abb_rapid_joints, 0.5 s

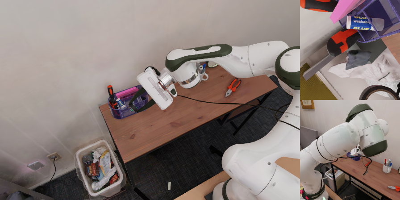R joints -67 56 67 -125 20 133 57, 511 182 185, -8 93 -37, -64 -33 -69, 50. Camera 41 357 1031, 47 -25 -85, -47 -88 0
MoveAbsJ [-67.0,55.6,67.2,-124.8,20.5,133.2,57.1], vmax, fine, tool0;
g_MoveTo 50.5;

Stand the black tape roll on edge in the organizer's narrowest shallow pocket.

MoveAbsJ [-69.5,61.9,64.8,-123.0,29.1,135.5,62.2], vmax, fine, tool0;
g_MoveTo 10.0;
